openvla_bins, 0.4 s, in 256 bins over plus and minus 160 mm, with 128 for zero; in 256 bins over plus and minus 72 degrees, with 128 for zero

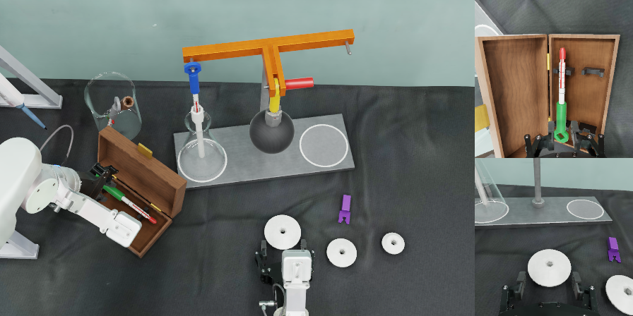R 82 162 1148, -3 -67 74, 100 -2 1, 62. L -239 58 1169, 26 10 96, -55 84 6, 23. Camera 1126, 0 -45 -89

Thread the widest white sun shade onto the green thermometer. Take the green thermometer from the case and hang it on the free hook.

128 118 138 128 129 130 255 130 128 135 128 128 128 83
